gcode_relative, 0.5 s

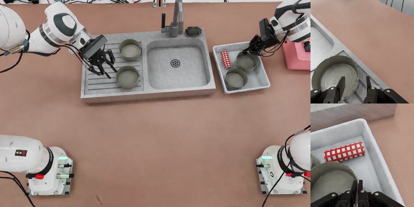R 588 -462 56, 3 59 -81, 99 -13 -6, 7. L 391 243 171, -45 -55 -71, -77 63 0, 41. Camera -99 33 1037, 36 1 -93, 0 -100 -1

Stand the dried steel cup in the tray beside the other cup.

T1 G91 G1 X0.4 Y0.3 Z-10.8 A-0.1 B-0.1 C-0.2 S0.4
T2 G91 G1 X0.0 Y0.0 Z0.0 A0.0 B0.0 C0.0 S40.7
